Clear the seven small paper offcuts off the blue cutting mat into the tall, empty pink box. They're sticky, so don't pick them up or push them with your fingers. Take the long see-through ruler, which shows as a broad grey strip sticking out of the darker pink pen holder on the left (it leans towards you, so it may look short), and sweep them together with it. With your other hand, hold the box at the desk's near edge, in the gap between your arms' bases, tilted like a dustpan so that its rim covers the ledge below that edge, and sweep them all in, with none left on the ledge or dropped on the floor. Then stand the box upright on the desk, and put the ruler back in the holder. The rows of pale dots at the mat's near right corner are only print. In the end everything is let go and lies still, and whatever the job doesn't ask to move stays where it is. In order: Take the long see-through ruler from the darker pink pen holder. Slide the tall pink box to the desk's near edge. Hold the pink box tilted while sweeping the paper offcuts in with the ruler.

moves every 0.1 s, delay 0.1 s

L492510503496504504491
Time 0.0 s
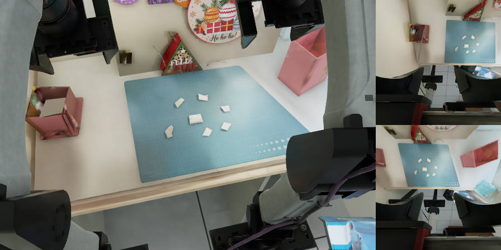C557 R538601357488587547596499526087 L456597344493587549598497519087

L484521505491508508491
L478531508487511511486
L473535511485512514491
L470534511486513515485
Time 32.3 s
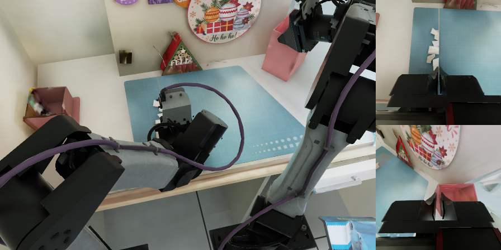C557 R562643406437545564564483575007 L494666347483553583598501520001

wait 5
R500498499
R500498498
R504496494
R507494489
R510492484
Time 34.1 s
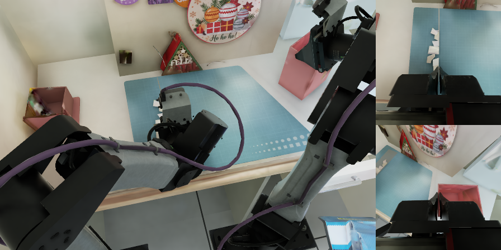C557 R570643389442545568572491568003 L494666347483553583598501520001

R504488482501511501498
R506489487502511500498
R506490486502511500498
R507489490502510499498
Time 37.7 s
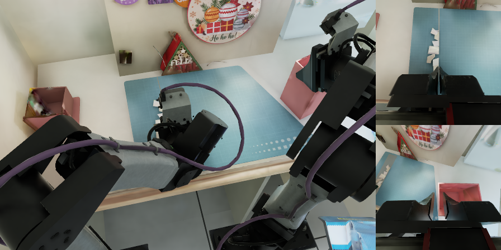C557 R570643377454545576585498553026 L494666347483553583598501520001

R504461502501499499505
R514464508499499498500
R522474512496500497500
R531490517492500496500
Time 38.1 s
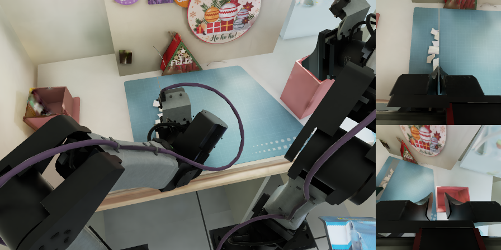C557 R573632379455545577585495553032 L494666347483553583598501520001

R535507518488500496500
R529516513488500497500
R526516510489500496500
R523513509491500496500
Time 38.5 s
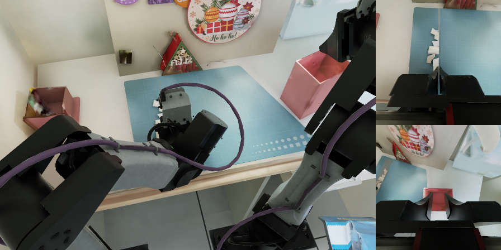C557 R582629385457551574585496553032 L494666347483553583598501520001

R523511511492500496500
R521512509493500497500
R515513505494500498500
R513515504495500498500
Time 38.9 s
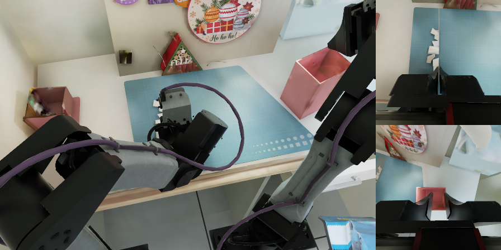C557 R588630388459556572585496552032 L494666347483553583598501520001

R511515504496500498500
R512516506496499498500
R513516507497499498500
R513516507497499498500
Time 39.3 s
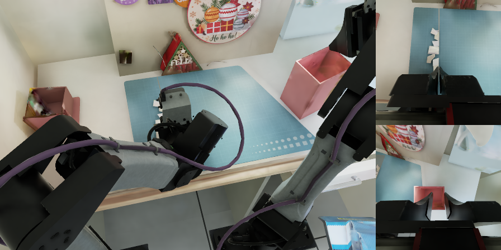C557 R589631388459557571585497552032 L494666347483553583598501520001

R513516507
R512513506
R510511505
R509510504
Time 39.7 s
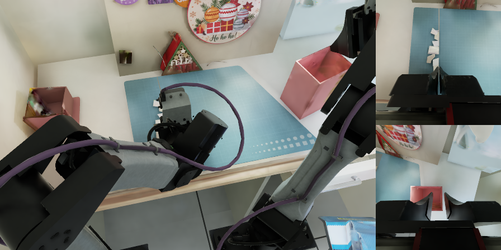C557 R590633389459558570585497552032 L494666347483553583598501520001

R508509504
R508509504
R508510504
R506509502
R503507500
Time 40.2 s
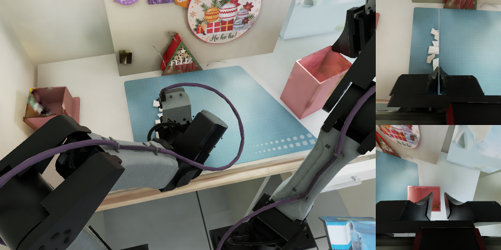C557 R592635390459559570585496553032 L494666347483553583598501520001

R501502500
hold
hold
hold
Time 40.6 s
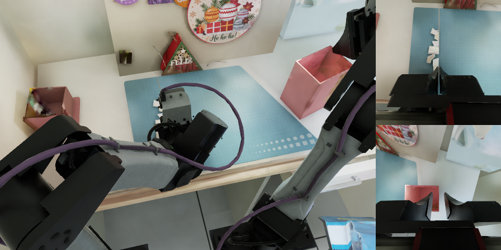C557 R593636390460560569585496553032 L494666347483553583598501520001

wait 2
R499504501
R499509501
R499513502
R498518501499500502500
R498521502499500502494
R498520503500500502494
R498517504
